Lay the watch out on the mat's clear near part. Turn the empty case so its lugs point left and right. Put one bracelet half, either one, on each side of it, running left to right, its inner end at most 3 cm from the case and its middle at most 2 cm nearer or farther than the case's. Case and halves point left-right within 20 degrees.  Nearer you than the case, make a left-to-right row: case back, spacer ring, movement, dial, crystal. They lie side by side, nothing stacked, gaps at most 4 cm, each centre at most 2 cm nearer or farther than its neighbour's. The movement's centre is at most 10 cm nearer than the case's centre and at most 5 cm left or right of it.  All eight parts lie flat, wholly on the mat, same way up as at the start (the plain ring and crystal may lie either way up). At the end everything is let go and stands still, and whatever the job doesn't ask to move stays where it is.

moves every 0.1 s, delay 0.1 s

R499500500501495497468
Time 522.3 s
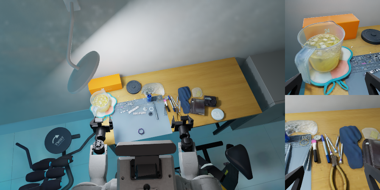C565 R562802356499537593600497503089e562791197 L436799355497532595600502502090e446792196

R497500500502491494468
R496501499503486490482
R495502499503484488500
R494503498503484487500
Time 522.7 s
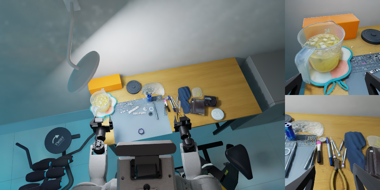C565 R559801356486533594597486519056e573789196 L436799355497532595600502502090e446792196

R491502498503484488500
R489503497503483488500
R489503497503483488500
R489503497503484488500
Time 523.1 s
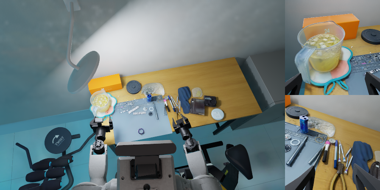C565 R554801355469531590586469540056e590785198 L436799355497532595600502502090e446792196

R488502498503484488500
R486502498504484488500
R486503497504484488500
R485502498504483488500
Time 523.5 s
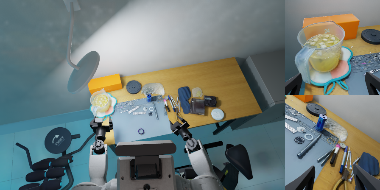C565 R548803352454532583569454556056e604781202 L436799355497532595600502502090e446792196

R484501499504483488500
R485501499504484488500
R484501499504484488500
R484501498504484488500
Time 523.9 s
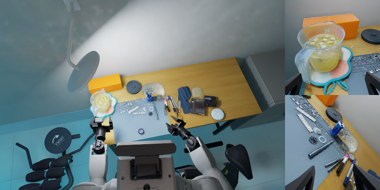C565 R540804349441536572546441567056e614778210 L436799355497532595600502502090e446792196

R484501499504484488500
R484501500505484488500
R484501500505484488500
R484501500504484488500
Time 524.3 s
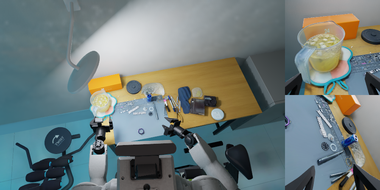C565 R533805347432541561522433571056e621775218 L436799355497532595600502502090e446792196

R483501500504484488500
R484500501505484488500
R484500501505484489500
R484500502505485489500
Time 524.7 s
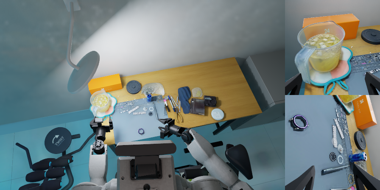C565 R524807344426551544490427568056e626774230 L436799355497532595600502502090e446792196

R484501502505485489500
R484500502505484489500
R485500503506484488500
R485500504506485488500
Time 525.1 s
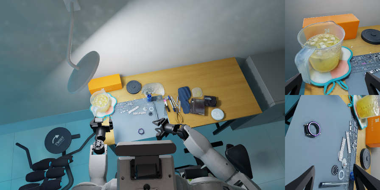C565 R516809341426560530464427558056e626774241 L436799355497532595600502502090e446792196

R484500503505485489500
R484501503505485490500
R484501504505485490500
R484501503505484489500
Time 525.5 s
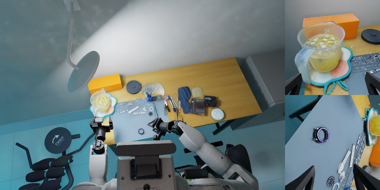C565 R511811339430569518443431544056e625775250 L436799355497532595600502502090e446792196

R484500504505484489500
R485499505506485490500
R485500505506485490500
R486502503505484490500
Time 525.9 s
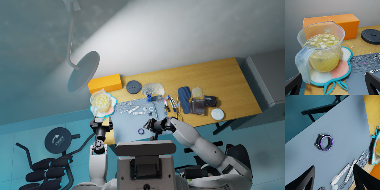C565 R505814337440580506422441522056e619778262 L436799355497532595600502502090e446792196

R485502504505484490500
R487501506505485489500
R487501505505485490500
R488501505505484490500
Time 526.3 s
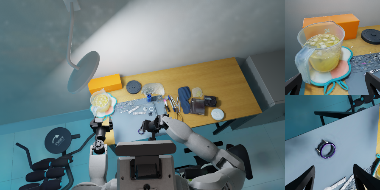C565 R501816336453588498412453499056e614779272 L436799355497532595600502502090e446792196

R489503504505484489500
R490503505505484490500e491491536
R490502505505485490500e493487538
R495502508506484489500
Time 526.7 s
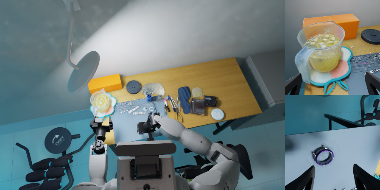C565 R497820333466594493409465478056e609778282 L436799355497532595600502502090e446792196

R496501511506484489500
R493501508505484490500e491483539
R492504503504485490500e493478540
R497500506504489493500e498477535
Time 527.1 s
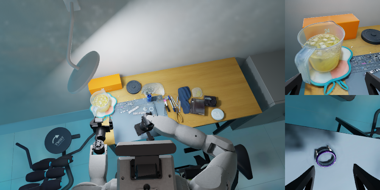C565 R496823333482598493412480456056e606774293 L436799355497532595600502502090e446792196

R499498512505489492500e496478533
R499499512506487491500
R497499510504491494500
R495501504503492495500e493481526
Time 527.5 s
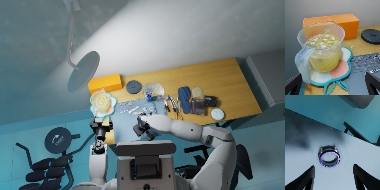C565 R497823336493600497419493441056e604766304 L436799355497532595600502502090e446792196

R499505501503490493500e494476530
R500500507503492495500e495480524
R497491515504498499500
R497493509
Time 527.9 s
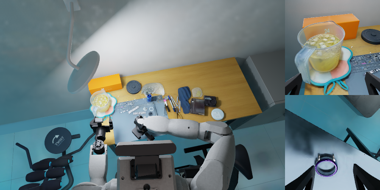C565 R497826334501600498426499433056e602762311 L436799355497532595600502502090e446792196

R498500501
R499502499
hold
R498499502
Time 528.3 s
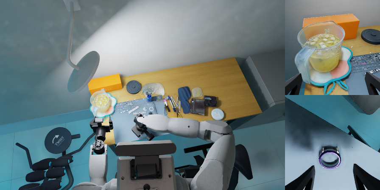C565 R497825336500600499426500433056e602761312 L436799355497532595600502502090e446792196

R499499502
hold
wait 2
R502501500
R504503499
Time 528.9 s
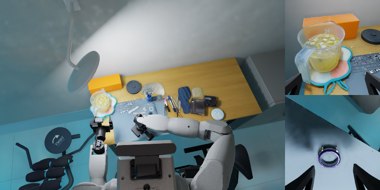C565 R496825336500600500426500433056e602760312 L436799355497532595600502502090e446792196

R506504497e507483511
R507504496e507478514
R510501502
R508495510
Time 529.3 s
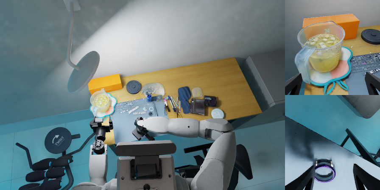C565 R498828333500600498426499433056e603757314 L436799355497532595600502502090e446792196

R505502503e503490506
R503507498e501491507
R502505499
R500502505
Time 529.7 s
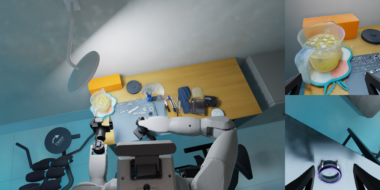C565 R500829333501600498426499433056e605754316 L436799355497532595600502502090e446792196

R500505503
R501506500
R500505500e499496504
R499505499e498495505
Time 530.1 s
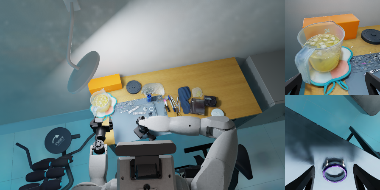C565 R500831334500600499425499434056e605754316 L436799355497532595600502502090e446792196

R500504500
R499501503
R499502502
R499503500
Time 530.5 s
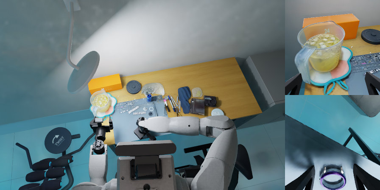C565 R500833334501600499426500433056e604753317 L436799355497532595600502502090e446792196

R500500500
R500500500
hold
hold
hold
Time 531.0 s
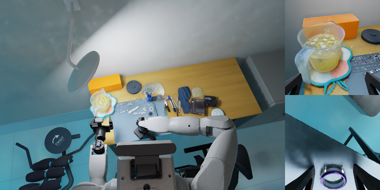C565 R500833334501600499426500433056e604753317 L436799355497532595600502502090e446792196

R500500500499500500495
R500500500500500500495
R500500500500500500492
R500500499499500500492
R500500499500500500492
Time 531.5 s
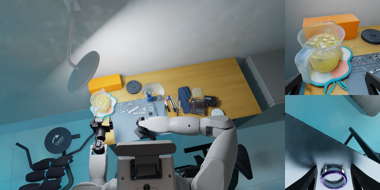C565 R500833334501600499425500433045e604753317 L436799355497532595600502502090e446792196

R500500500500500500492
R500500500500500500492
R500500500500500500492
R500500500500500500492
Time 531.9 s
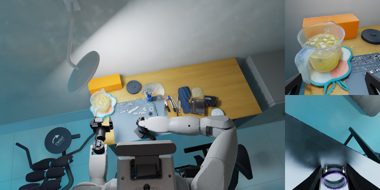C565 R500833334501600499425500433036e604753317 L436799355497532595600502502090e446792196

R500500500500500500495
R500500500500499500521
R500499500500499500521
R499497501500500500513
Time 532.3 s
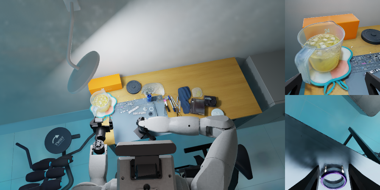C565 R500833334500600499426499433048e604753317 L436799355497532595600502502090e446792196

R498495502
R497495504
R496495507
R496497506
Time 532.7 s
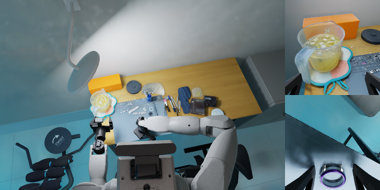C565 R499831334500600498425499433055e604753317 L436799355497532595600502502090e446792196

R496499506
R496502505
R496501504
R498502502
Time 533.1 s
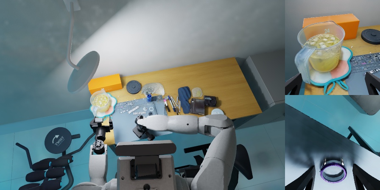C565 R498832336500600499425499433055e602753318 L436799355497532595600502502090e446792196

R499503501
R500504501e498498503
R500504501e498498503
R499503501
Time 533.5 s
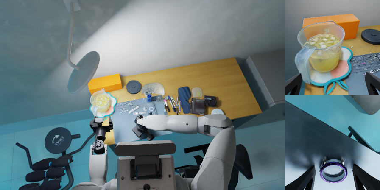C565 R497833337500600498426499433055e602753319 L436799355497532595600502502090e446792196

R500504501
R500504501
R500505501
R500500500
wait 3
R500501500500500500495
R500500500500500500495
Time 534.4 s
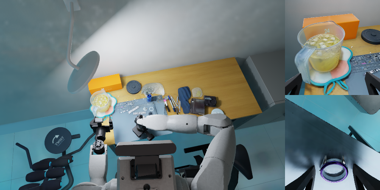C565 R497833337500600499426499433054e602753319 L436799355497532595600502502090e446792196

R500500500500500500492
R500500499499500500492
R500500499499500500492
R499500499500500500492
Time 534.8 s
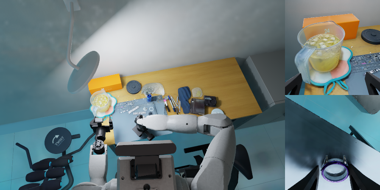C565 R498833338500600499425500433041e602752319 L436799355497532595600502502090e446792196

R499500499500500500492
R500500500500500500492
R500500500500500500495
R500500500500500500495
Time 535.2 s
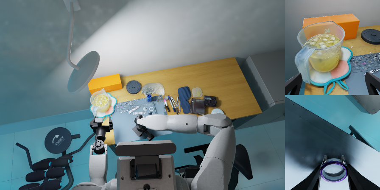C565 R497833337500600499425500433039e601752319 L436799355497532595600502502090e446792196

R503491504500500500506
R506482509
R505483509500507500500
R505486512502516499500
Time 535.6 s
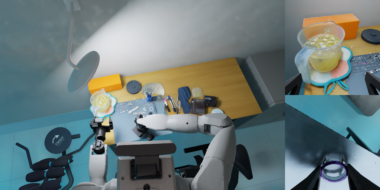C565 R498829337500600497424498436039e602751320 L436799355497532595600502502090e446792196

R503494507501519500500
R502499504500519500500
R503502502500519499500e501516487
R503502502500519499500e501518485
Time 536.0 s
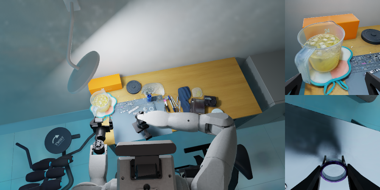C565 R498826341500600500409500459039e603752319 L436799355497532595600502502090e446792196

R503504499499519500500
R504504499499518500500
R504502503500519499500
R504500505500519499500
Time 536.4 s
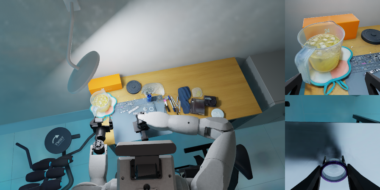C565 R498828340499600498402499482039e602757315 L436799355497532595600502502090e446792196

R503500504500519500500
R502500504500519500500
R503502501499519499500
R503502502499519499500
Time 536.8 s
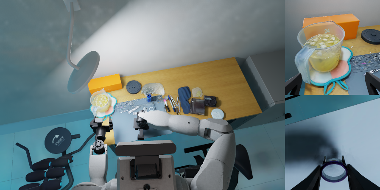C565 R498827343499600499400499510039e602759313 L436799355497532595600502502090e446792196

R502501503500519500500
R502500503500519500500e500499500
R502501502500518499500e500498502
R503499505500518499500
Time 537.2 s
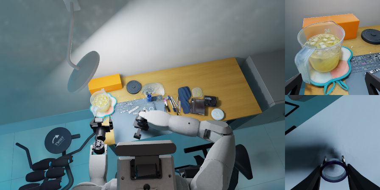C565 R499828342500600498408501540039e602761311 L436799355497532595600502502090e446792196

R501498507500519500500
R501499504500519500500
R501502500499519499500
R501502499499518499500e499500500
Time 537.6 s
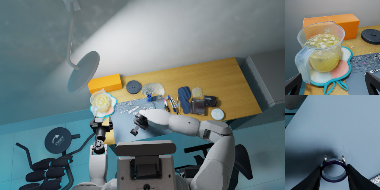C565 R499826346499600500421499561039e602762311 L436799355497532595600502502090e446792196

R500501501500518500500e499499502
R501499505500519500500
R501497508501519500500
R501499504500519500500
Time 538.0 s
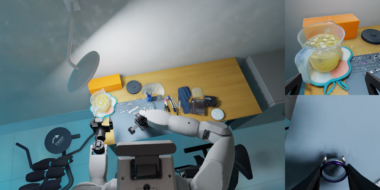C565 R500827346500600499440501580039e601763310 L436799355497532595600502502090e446792196

R500501501500518500500
R500502500499518500500
R500504500499519500500
R500504502500519500500
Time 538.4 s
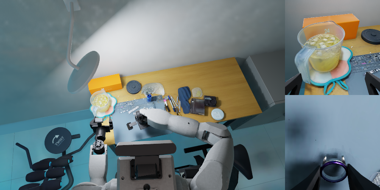C565 R500827348500600499468501595039e599767307 L436799355497532595600502502090e446792196

R500507500500516500500
R498512494499513500500
R498514489497509500500e482534466
R498515489497506500500e487522476
